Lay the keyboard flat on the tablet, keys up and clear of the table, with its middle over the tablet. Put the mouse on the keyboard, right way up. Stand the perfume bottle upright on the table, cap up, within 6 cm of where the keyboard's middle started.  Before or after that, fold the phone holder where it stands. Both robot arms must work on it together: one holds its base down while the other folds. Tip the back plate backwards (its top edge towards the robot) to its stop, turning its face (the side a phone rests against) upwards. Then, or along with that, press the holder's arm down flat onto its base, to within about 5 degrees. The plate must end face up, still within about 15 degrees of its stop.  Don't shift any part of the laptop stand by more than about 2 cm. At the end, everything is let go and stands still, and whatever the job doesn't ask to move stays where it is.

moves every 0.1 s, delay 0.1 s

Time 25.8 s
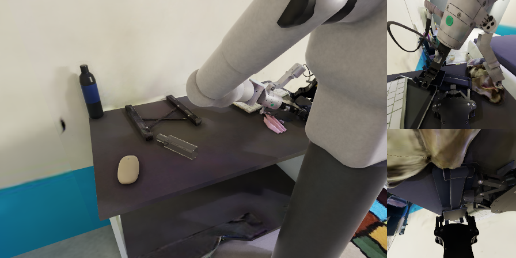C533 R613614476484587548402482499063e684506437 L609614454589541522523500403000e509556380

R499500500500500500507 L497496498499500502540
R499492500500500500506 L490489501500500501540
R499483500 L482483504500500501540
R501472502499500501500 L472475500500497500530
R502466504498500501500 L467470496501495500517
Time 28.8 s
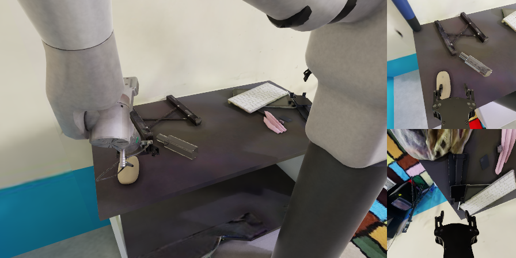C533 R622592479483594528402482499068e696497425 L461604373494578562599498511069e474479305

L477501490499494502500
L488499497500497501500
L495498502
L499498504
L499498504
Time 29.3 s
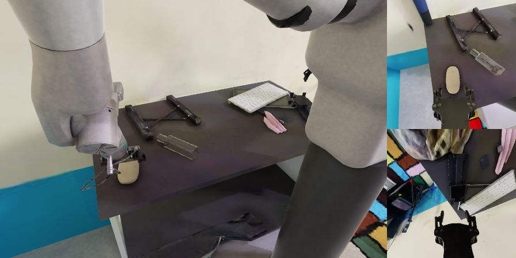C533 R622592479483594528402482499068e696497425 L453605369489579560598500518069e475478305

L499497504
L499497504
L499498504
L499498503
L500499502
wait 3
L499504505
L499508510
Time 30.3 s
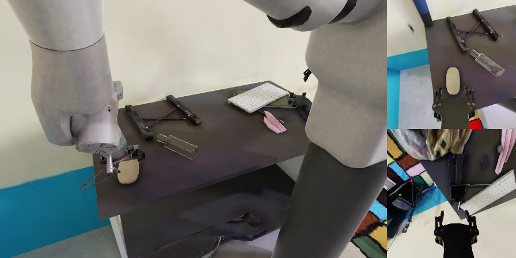C533 R622592479483594528402482499068e696497425 L453605370489579560598500518069e474479305

L498514514
L498518515500501500500
L498520512
L498520508
L499517504
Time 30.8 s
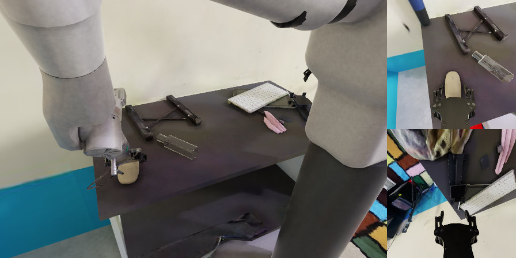C533 R622592479483594528402482499068e696497425 L452612376489579561598500518069e471487306

L500514501
L500508499
L500503498
L500501498
L500501498
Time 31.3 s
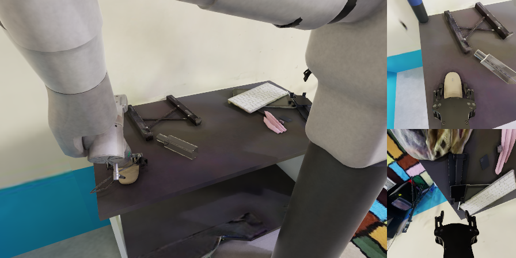C533 R622592479483594528402482499068e696497425 L452616377489579561598500518069e470492306

L500501498
L500501498
L500501498
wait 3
L500500499500500500466
L500500499500500500466
L500501500500500500477
L500501500500500500481
L500500500500500500482
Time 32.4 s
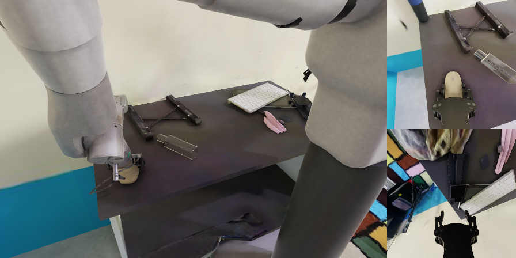C533 R622592479483594528402482499068e696497425 L452616377489579561598500518055e470491306

L500500500500500500481
L500496500
L500493500
L501484501
L501478502
L500477504
L500479504
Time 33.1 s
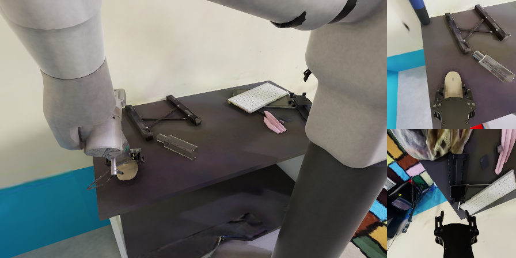C533 R622592479483594528402482499068e696497425 L452611376489579560598500518055e471487305

L501486504
L500493503
L501497503
L501498503
L501498503
L501498503
L501498503
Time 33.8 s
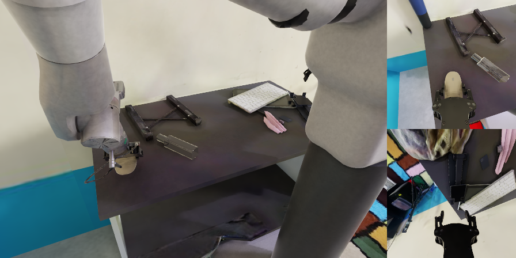C533 R622592479483594528402482499068e696497425 L452607376489579560598500518055e473483305

L500499502
hold
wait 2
L507496507500502500490
L515493514500503500490
L523489523501505501490
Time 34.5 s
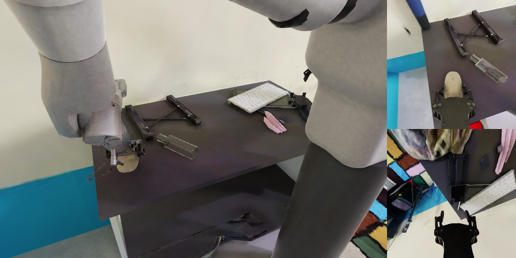C533 R622592479483594528402482499068e696497425 L454606378490579560599500516055e473483305

L528488527501506501490
L536488535501507501490
L542489540501509501490
L550492547501510500490
L551494549502510500490
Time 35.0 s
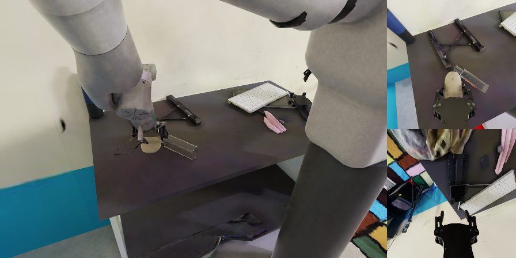C533 R622592479483594528402482499068e696497425 L470601394496579561600502504055e472487305

L554495551502511500490
L553497551502511500490
L554496553503511500490
L554496552502510500490
L553496552502510500490
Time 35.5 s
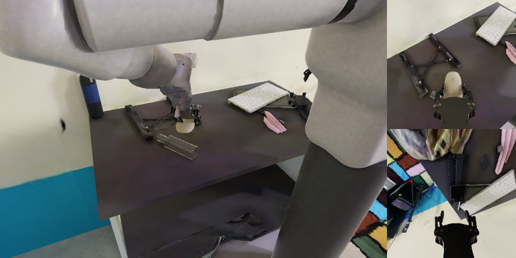C533 R622592479483594528402482499068e696497425 L496601417506579561599504485055e467511313

L552496552503510500490
L552497552502510500490
L553498551502510500490
L553497551502510500490e523545556
L553498550501510501490e526535558
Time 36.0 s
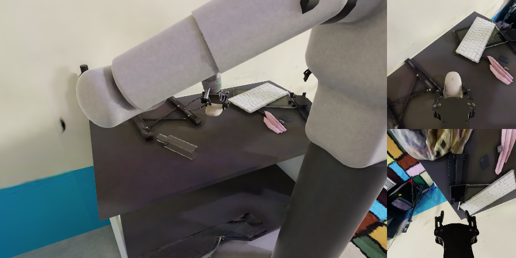C533 R622592479483594528402482499068e696497425 L521600442516578561594506468055e472539335

L553498550501510500490
L553498549501511500490
L551499548501510501490
L551499549501510502490
L551501548500510502490
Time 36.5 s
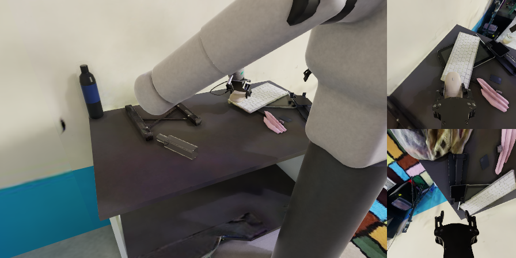C533 R622592479483594528402482499068e696497425 L547600466526577558587507452055e485548364

L550501547501510501490
L544503543501509501490
L538507538500508502490
L526515527500505502490
L517522517500503502490
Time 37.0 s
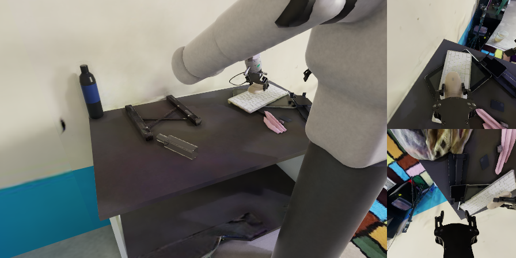C533 R622592479483594528402482499068e696497425 L570601487534577554578509438055e502543387

L506523506
L501518501
L499512500
L500510498
L501505498
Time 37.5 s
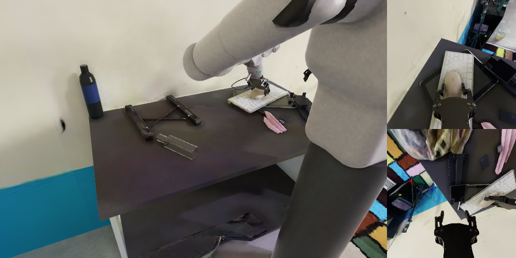C533 R622592479483594528402482499068e696497425 L572609491534577553577510437055e508543390

L501504498
L500503499
L500503499
L500503499
L501503499
L501502499
hold
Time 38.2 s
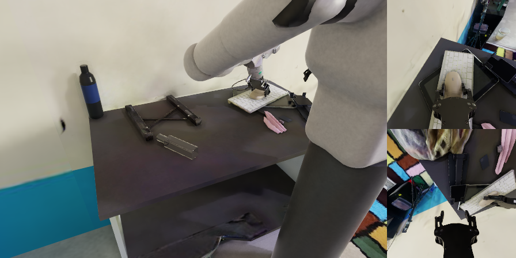C533 R622592479483594528402482499068e696497425 L572610490534578553577510437055e508543390

hold
hold
L500500500500500500514
L500501500500500500514
L500500500500500500511
L500500499
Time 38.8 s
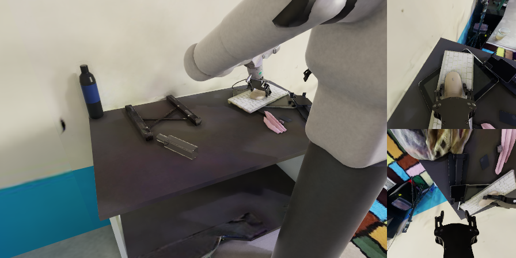C533 R622592479483594528402482499068e696497425 L572610490534578553577510437066e508543390

L500500500
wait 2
L500489500
L500478500
L493466496501497499500
L486463490500494498500
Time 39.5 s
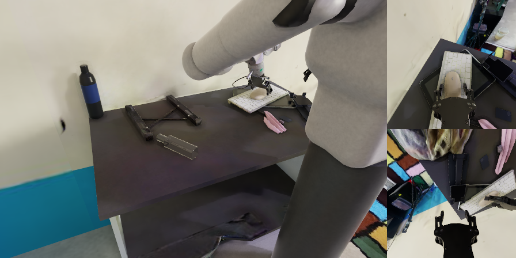C533 R622592479483594528402482499068e696497425 L572605489533578553578509438067e506543389

L474474476497488497500
L466485466495482496500
L460496458494479494500
L460499455494479493500
L457503453494478494500e498534449
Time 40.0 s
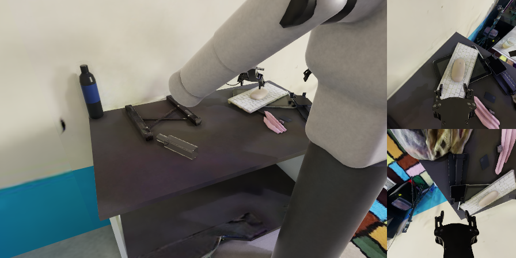C533 R622592479483594528402482499068e696497425 L556596475522581555592501461067e499553375

L458504454494478494500e498526451
L455504455494478495500
L455503454493478495500
L456503454493478495500
L455503455494477495500e474492459
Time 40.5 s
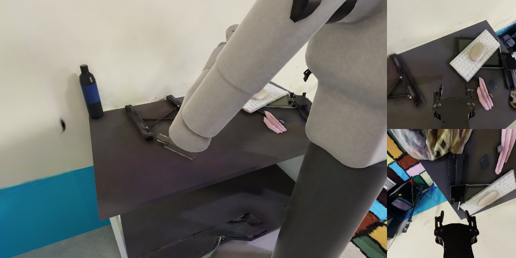C533 R622592479483594528402482499068e696497425 L534597452508586551600490500067e499565351

L454503454494477496500e463482460
L450503454493478498500
L453504454494479497500
L451504454494478497500
L453505454493478496500e471463460
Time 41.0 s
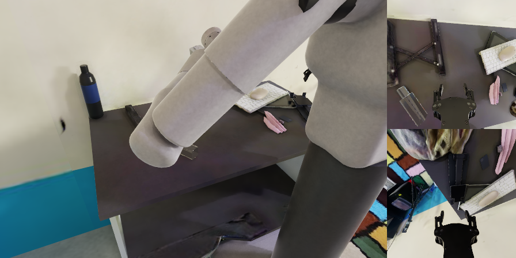C533 R622592479483594528402482499068e696497425 L512599429498591542590483541067e485557331

L453506454493478497500e471456462
L455507458494480498500
L460508461494482498500
L467508467495485498500
L472507472495488498500e486460484
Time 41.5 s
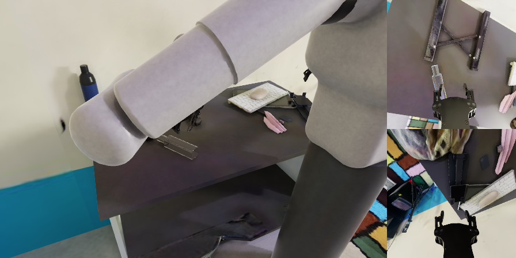C533 R622592479483594528402482499068e696497425 L491603408491595530568484572067e475539314

L478506478496491499500e487463491
L480505483497493501500
L492503491498496500500
L496501497
hold
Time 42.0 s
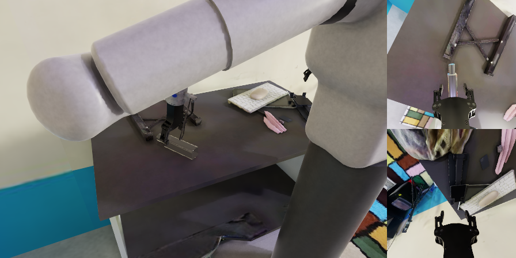C533 R622592479483594528402482499068e696497425 L484605400490597524558486580067e471528309

hold
hold
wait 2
L500503501499500498485
L500507500498500496485
L500513500497500495489
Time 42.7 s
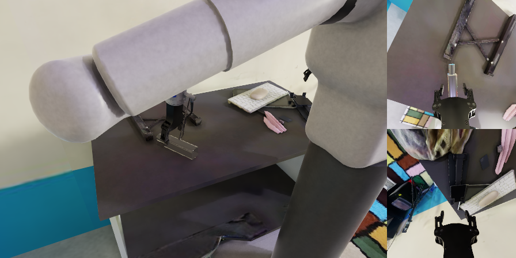C533 R622592479483594528402482499068e696497425 L483606400492597523558486581059e471529310

L501516501496501494500
L503517501495501494500
L502517502496500494500
L502514503497500495500e499506509
L501512502498500496500e498502508
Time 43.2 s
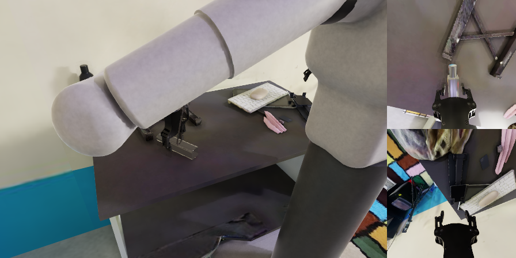C533 R622592479483594528402482499068e696497425 L485615401503599515557486581052e473535313

L499505501
L500502500
hold
hold
L500500500500500500462
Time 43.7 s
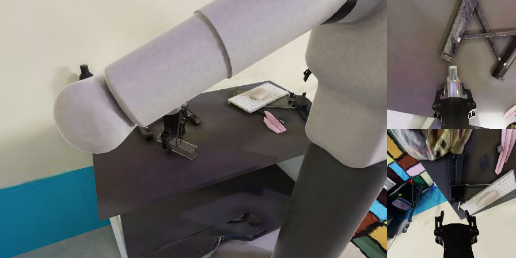C533 R622592479483594528402482499068e696497425 L484616401504599515557486581052e473536314

L500500500500500500462
L500500500500500500473
L500500500500500500478
L500500500500500500478
L500500500500500500478
L500496500
L500492500
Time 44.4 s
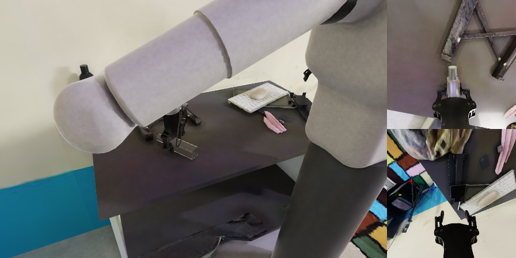C533 R622592479483594528402482499068e696497425 L484616401505599515557485581036e472535314

L500484501
L499477502
L498476502
L498478502e498495499
L499486502e500500500
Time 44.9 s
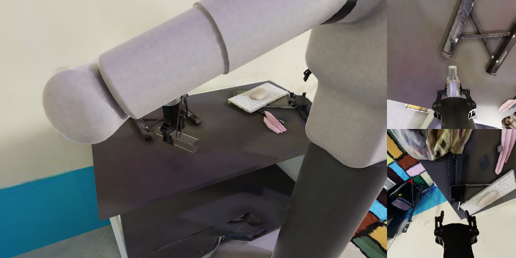C533 R622592479483594528402482499068e696497425 L484608400505599514557486581036e471532314

L500495501
hold
hold
hold
hold
hold
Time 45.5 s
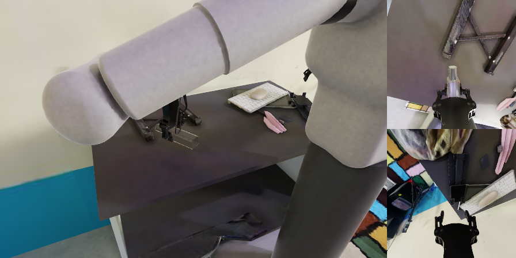C533 R622592479483594528402482499068e696497425 L484606401504599515557486581036e471531313

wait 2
L504498501503503501490
L508496502507505502490
L512495501509507503490
L514496500510508503490
L518495499513510503490e492451490
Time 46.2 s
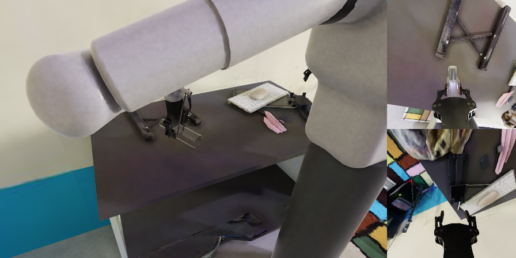C533 R622592479483594528402482499068e696497425 L488603403503596526563478574036e470524311

L520494498515512504490e487424504
L523494496516514505490
L522494495517514506490
L525493497518515505490e498452525
L527495496518515504490e498471521
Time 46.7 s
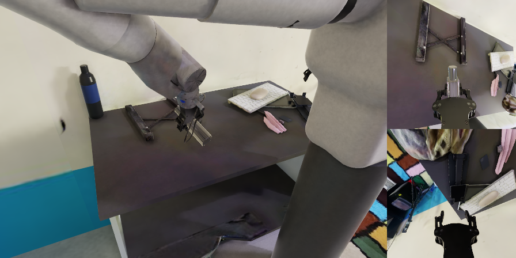C533 R622592479483594528402482499068e696497425 L498598407505582557579462548036e467498312

L528497495517515505490
L528498496518514504490
L527497499519514504490
L525499498519513503490
L524500500520512503490
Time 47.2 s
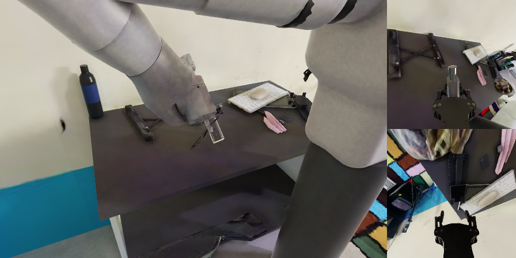C533 R622592479483594528402482499068e696497425 L513593408518557580592461507036e466498314

L523501500519512504490
L523501501519512504490
L523501503520513503490
L522502503520512503490
L521501505521512504490
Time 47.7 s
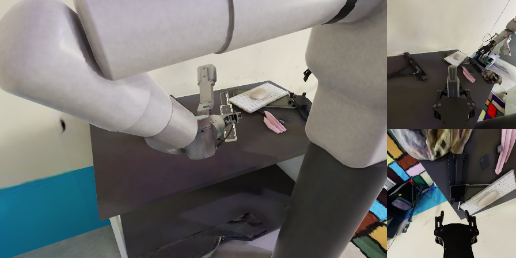C533 R622592479483594528402482499068e696497425 L527592408538527588591472470036e471518303

L520501505520512504490
L518501506519511503490
L516502506516509503490
L514504505514508503490
L511508504511506502490
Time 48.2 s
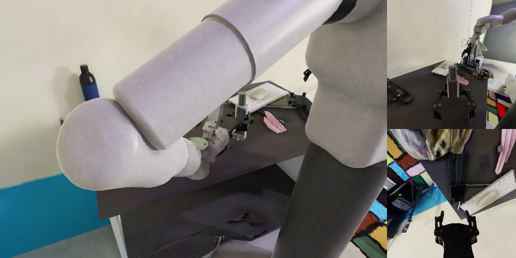C533 R622592479483594528402482499068e696497425 L538592410556502583583492444036e481538300

L509513504509505501490
L505514503505502501490
L500513503
L499508502
L500505501
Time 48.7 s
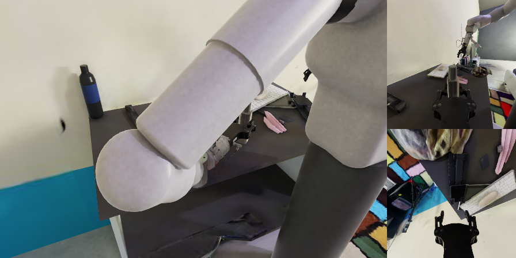C533 R622592479483594528402482499068e696497425 L541598411560495580580500440036e486547302

L501502501
hold
hold
hold
hold
L500500500500500499527
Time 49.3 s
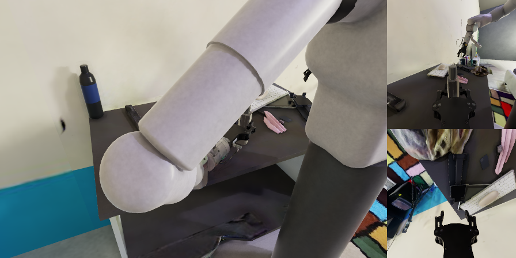C533 R622592479483594528402482499068e696497425 L541599411560495580580500440036e487548303

L500500500500500500527
L500501500500500500522
L499501500500500500505
hold
hold
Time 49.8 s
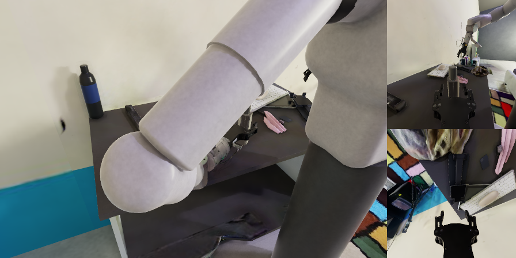C533 R622592479483594528402482499068e696497425 L541599411560495580580500440061e487548303

hold
L494499492
L488498484
L484493477
L482486475
L485479479
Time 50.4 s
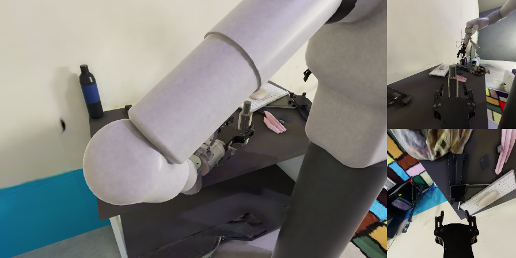C533 R622592479483594528402482499068e696497425 L536596404560494580580500440061e484543301

L489475483
L493477488e491473493
L495482491e494480494
L498491495
L499497498
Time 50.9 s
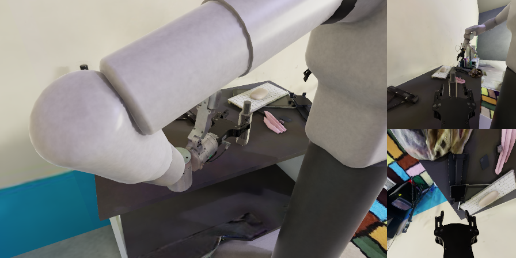C533 R622592479483594528402482499068e696497425 L531586398561495579579500439061e478530298

L500499500
hold
hold
hold
hold
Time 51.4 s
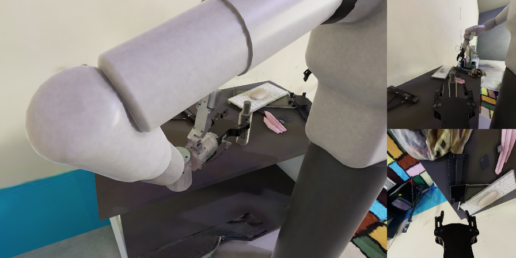C533 R622592479483594528402482499068e696497425 L531586398561495579580500439061e478529298

hold
hold
hold
hold
hold
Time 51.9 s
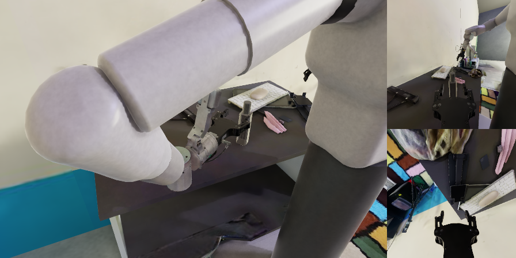C533 R622592479483594528402482499068e696497425 L531586398560495579580500439061e478529298

hold
hold
hold
